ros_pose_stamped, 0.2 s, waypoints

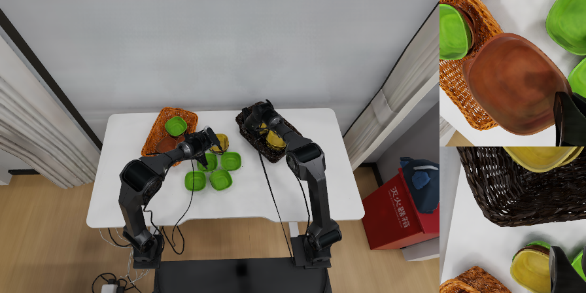R 481 -80 155, 28 19 -94, -86 -39 -34, 20. L 343 145 182, 31 22 -93, -75 -54 -38, 4. Camera -188 31 1152, 50 1 -87, 0 -100 -1
right_pose: {position: {x: 0.4809, y: -0.0800, z: 0.1550}, orientation: {x: -0.831, y: 0.529, z: -0.068, w: 0.160}}
right_gripper: {position: 0.0201}
left_pose: {position: {x: 0.3427, y: 0.1448, z: 0.1825}, orientation: {x: -0.874, y: 0.446, z: -0.089, w: 0.172}}
left_gripper: {position: 0.0043}

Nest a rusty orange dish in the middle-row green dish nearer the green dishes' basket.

right_pose: {position: {x: 0.4952, y: -0.1133, z: 0.1570}, orientation: {x: -0.760, y: 0.632, z: -0.076, w: 0.133}}
right_gripper: {position: 0.0205}
left_pose: {position: {x: 0.3361, y: 0.0960, z: 0.1479}, orientation: {x: -0.891, y: 0.408, z: -0.078, w: 0.184}}
left_gripper: {position: 0.0000}
